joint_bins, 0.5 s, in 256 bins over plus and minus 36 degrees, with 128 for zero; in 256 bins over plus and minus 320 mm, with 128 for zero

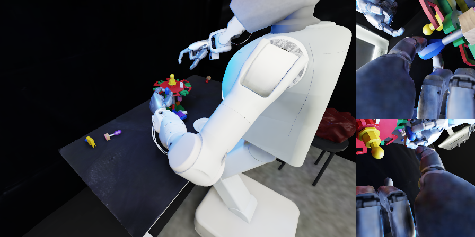R joints 148 -32 -67 120 -31 -35 1, 444 -40 304, 12 60 -79, -99 0 -15, 61, tips -54 -59 203, -53 -133 204, -26 -75 100, -5 -78 93, 13 -85 83. L joints 23 -49 43 94 -60 -19 27, 457 107 204, 25 -97 1, 97 25 0, 19, tips -42 81 194, -42 110 195, -25 77 99, -4 79 94, 15 84 84. Camera -80 660 622, 51 -60 -62, -77 -64 0

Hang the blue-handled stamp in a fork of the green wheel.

128 128 128 128 128 128 128 167 128 128 128 128 128 128 128 128 128 128 128 128 128 128 128 124 137 138 126 118 133 122 0 128 128 128 128 128 128 128 128 128 128 128 128 128 128 128
